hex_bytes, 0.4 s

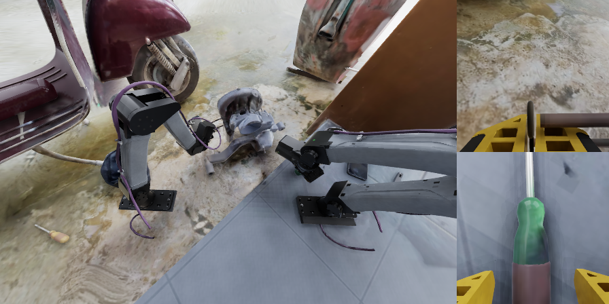R 307 528 217, 43 87 23, 49 -1 -87, 55. L -160 594 476, -16 49 86, 93 -22 30, 2. Camera 736, -2 87 49, 100 2 0

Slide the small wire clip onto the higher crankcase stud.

8028037FF7F38057F26727FC7FD7FE800800800FFF
